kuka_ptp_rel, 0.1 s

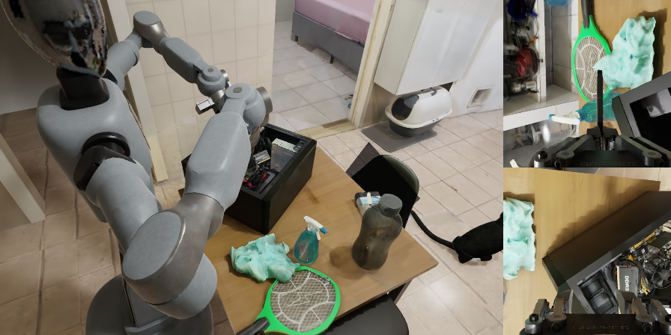R joints -114 -18 98 127 13 39 -70, 338 -171 367, 16 37 -91, -6 93 37, 48. L joints 140 39 -95 -119 4 -13 23, 402 -65 305, 14 -77 -63, -2 63 -78, 4. Camera 73 -798 973, 31 68 -66, 91 -42 0

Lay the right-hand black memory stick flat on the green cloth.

R: GRIP(47.0)
L: PTP_REL {A1 0.21, A2 0.31, A3 -0.26, A4 -0.12, A5 0.23, A6 0.11, A7 -0.65}
L: GRIP(0.0)
